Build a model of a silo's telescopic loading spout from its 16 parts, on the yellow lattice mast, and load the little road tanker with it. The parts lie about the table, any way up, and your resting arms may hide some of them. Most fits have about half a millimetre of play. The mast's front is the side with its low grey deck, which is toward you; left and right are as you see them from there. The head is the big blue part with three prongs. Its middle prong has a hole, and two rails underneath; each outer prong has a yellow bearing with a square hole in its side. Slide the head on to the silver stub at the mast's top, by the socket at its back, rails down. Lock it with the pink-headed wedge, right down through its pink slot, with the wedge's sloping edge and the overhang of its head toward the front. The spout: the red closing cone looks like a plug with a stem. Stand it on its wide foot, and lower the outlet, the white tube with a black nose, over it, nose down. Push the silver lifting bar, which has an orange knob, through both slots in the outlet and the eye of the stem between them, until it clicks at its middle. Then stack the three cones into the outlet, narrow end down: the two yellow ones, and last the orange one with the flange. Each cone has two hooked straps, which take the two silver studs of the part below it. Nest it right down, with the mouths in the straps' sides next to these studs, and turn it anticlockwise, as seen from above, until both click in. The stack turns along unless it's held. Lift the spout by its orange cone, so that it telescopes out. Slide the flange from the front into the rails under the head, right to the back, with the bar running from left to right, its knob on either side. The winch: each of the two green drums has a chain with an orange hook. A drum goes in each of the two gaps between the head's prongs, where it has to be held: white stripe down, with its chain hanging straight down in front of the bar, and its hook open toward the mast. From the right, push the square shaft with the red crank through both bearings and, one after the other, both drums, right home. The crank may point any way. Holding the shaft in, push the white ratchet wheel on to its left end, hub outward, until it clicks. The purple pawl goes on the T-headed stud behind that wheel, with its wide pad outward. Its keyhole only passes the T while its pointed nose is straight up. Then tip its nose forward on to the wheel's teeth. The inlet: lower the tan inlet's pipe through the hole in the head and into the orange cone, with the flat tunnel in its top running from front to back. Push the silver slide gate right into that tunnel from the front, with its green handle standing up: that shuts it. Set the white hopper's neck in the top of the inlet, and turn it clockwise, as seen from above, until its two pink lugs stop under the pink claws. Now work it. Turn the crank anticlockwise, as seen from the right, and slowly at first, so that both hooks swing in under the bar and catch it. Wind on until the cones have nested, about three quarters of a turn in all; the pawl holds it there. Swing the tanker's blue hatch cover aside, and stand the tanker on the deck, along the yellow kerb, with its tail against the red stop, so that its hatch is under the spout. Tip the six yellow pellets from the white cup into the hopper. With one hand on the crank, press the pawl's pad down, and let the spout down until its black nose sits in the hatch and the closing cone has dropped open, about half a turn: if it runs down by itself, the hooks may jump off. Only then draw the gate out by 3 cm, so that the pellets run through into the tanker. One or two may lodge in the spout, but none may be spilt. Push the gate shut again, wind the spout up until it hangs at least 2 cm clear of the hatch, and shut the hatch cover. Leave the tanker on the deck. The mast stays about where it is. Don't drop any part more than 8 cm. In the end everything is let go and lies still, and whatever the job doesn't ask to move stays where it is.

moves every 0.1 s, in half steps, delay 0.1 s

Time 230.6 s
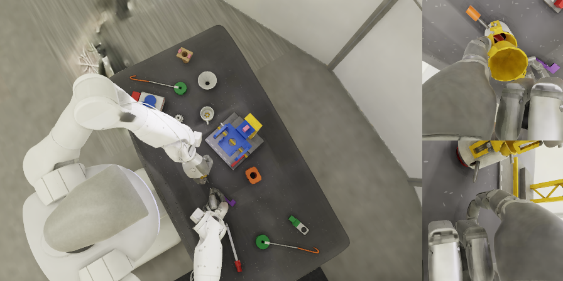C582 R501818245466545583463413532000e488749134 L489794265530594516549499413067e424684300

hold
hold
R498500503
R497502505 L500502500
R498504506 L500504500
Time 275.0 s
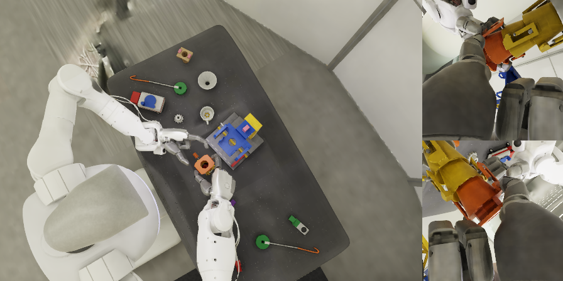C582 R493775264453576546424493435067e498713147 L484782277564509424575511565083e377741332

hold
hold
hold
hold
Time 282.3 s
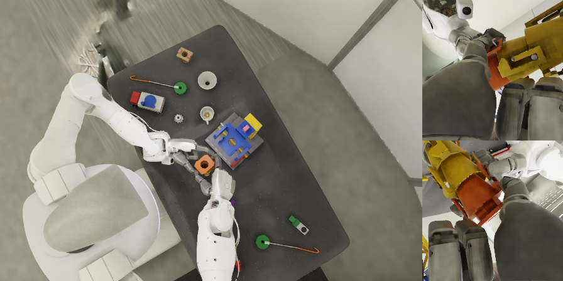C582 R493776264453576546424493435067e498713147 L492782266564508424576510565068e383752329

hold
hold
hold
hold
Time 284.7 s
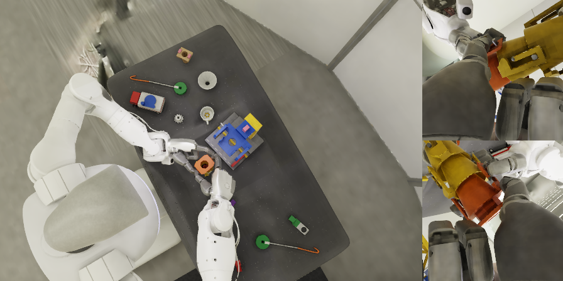C582 R493776264453576546424493435067e498713147 L492782266564508424576510565068e383752329

hold
hold
hold
hold
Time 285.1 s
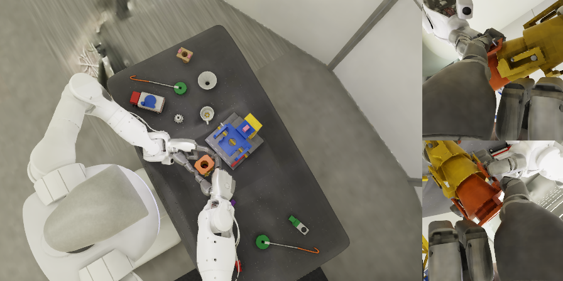C582 R493776264453576546424493435067e498713147 L492782266564508424576510565068e383752329

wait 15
R500500500500500500522
R500500500500500500522
R500500500500500500520
hold
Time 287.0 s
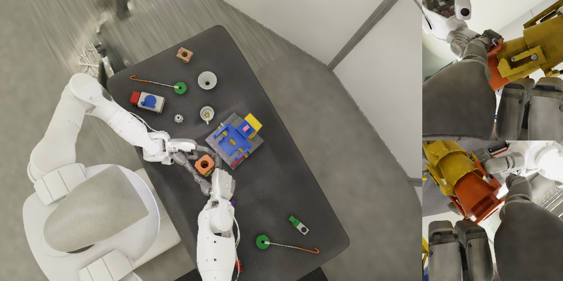C582 R493775264453575546425493435082e498713147 L492783266564509424575510565068e383752329

hold
hold
hold
hold
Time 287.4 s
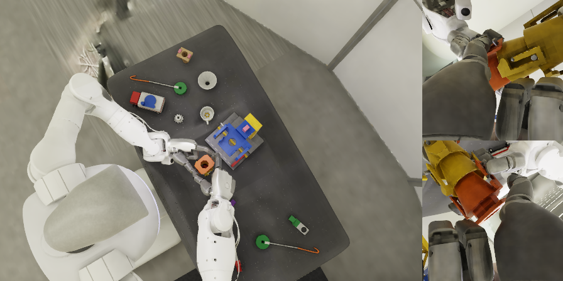C582 R493775264453575546425493435084e498713147 L492783266564509424576510565068e383752329

hold
R506492494
R512482489
R513478487
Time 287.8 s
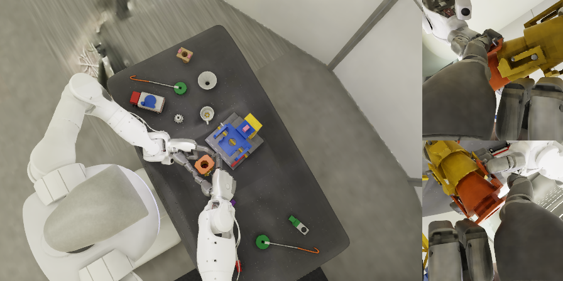C582 R494774263453576546424493435084e498713146 L492782266564509424576510565068e383752329

R512480489
R512480489
R513478487
R513476487
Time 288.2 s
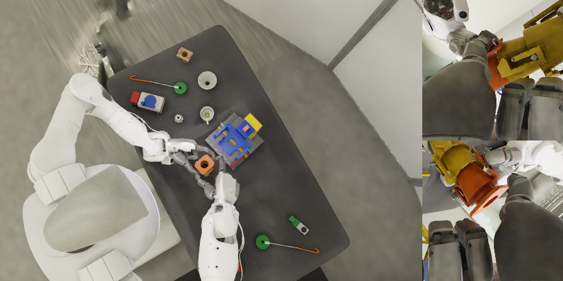C582 R497770261453576546424493435084e496712142 L492782266564509424576510565068e383752328

R513478487 Le491510496
R513480487 L503500502e491512496
R513478487502498501500 L507502504
R513478487 L508500505
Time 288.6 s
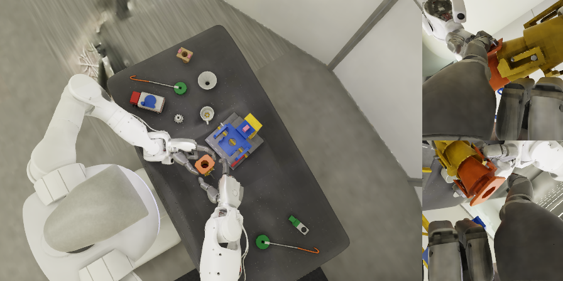C582 R500766258453575546425493435084e494711139 L492782267564508424576510565068e382753328

R513478487 L507500504
R508484491503498499500 L505500503
R510484492 L508500505
R513482487 L513500506500498500490
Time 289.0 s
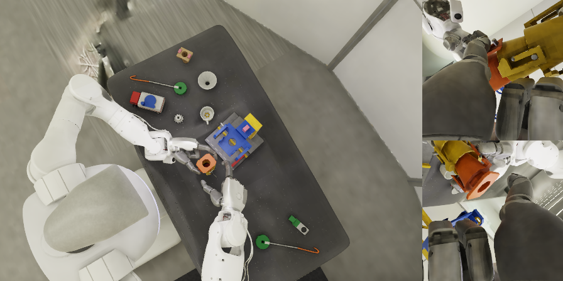C582 R502762256453575547425494434084e493711136 L494782267564508424576510565068e383753328

R513478487503498499500 L513498506
R512480489 L510498507
R511484490503498499500 L510500507e496510495
R510484492 L509500504e496512495
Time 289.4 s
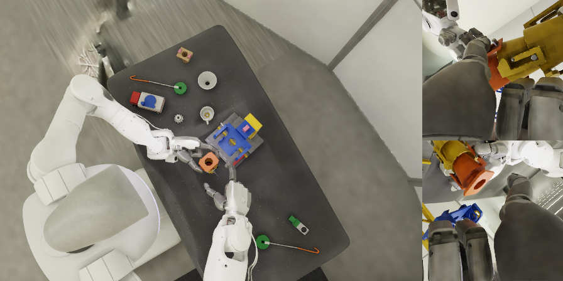C582 R505758253452574547426495433084e492710134 L496781269565508424575510565068e384754328

R510486492 L508502503
R508486491502500501500 L507500504500498500490
R507488493 L507500504
R506490494503498499500 L507500504
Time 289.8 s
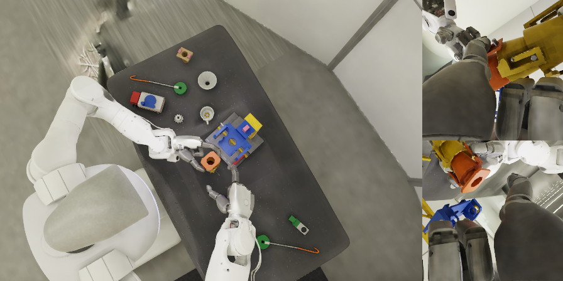C582 R507756251452574548426495433084e491710133 L498781269565508424575510566068e384755327

R506490494 L505500503
R506490494 L505500503
R503492495 L505500503
R502492497 L505500503
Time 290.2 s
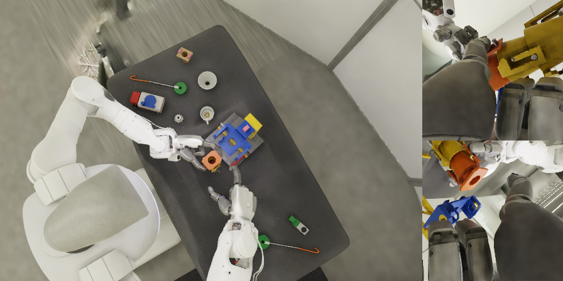C582 R508754250452573548426496432084e490710132 L499781270565508425575510566068e384755327

R504492498 L503502502
R502496497 L502502501
L504500500
L508500503
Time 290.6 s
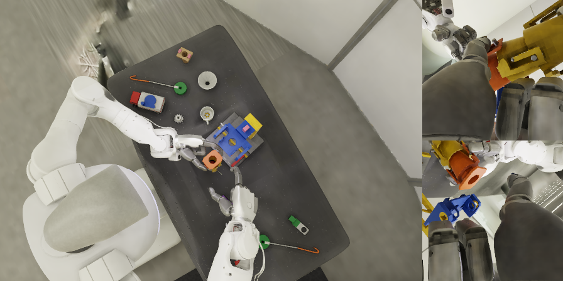C582 R509753250452573548426496432084e490710131 L499781271565508425575510566068e385755327

L507500504
L507500504
L507500504500498500490
L508500503e498510496
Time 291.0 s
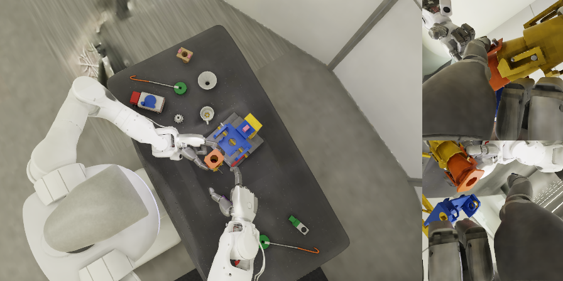C582 R509753250452573548426496432084e490710131 L501781271565508425575510566068e385755327

L507500504
L505502503
L505500503
hold
